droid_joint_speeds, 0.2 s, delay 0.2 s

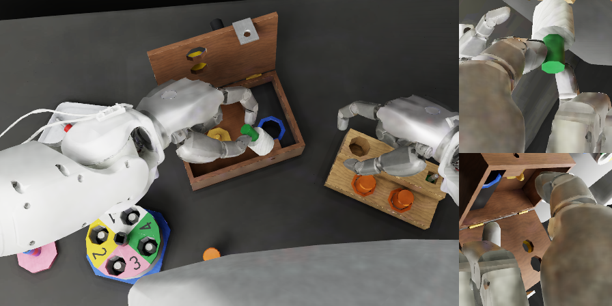R joints 94 -58 -40 97 -72 -27 2, 404 -166 138, -1 55 -83, -100 3 4, 48, tips -52 -69 199, -49 -124 198, -22 -77 97, -3 -81 92, 17 -86 82. L joints 90 -38 -28 89 -70 -20 5, 427 -14 186, -17 -67 -72, 97 -26 1, 15, tips -40 89 191, -39 111 191, -17 81 98, 1 83 91, 21 85 83. Camera 196 38 899, 27 -3 -96, -10 -99 0

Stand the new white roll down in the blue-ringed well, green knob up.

[-0.01, 0.00, 0.01, 0.00, 0.01, -0.01, 0.01, 0.48, 0.000, 0.000, 0.000, 0.000, 0.000, 0.000, 0.000, 0.000, 0.000, 0.000, 0.000, 0.000, 0.000, 0.000, 0.000, 0.30, 0.52, -0.28, -0.23, -0.74, 0.16, -0.26, 1.00, 0.000, 0.000, 0.000, 0.000, 0.000, 0.000, 0.000, 0.000, 0.000, 0.000, 0.000, 0.000, 0.000, 0.000, 0.000]
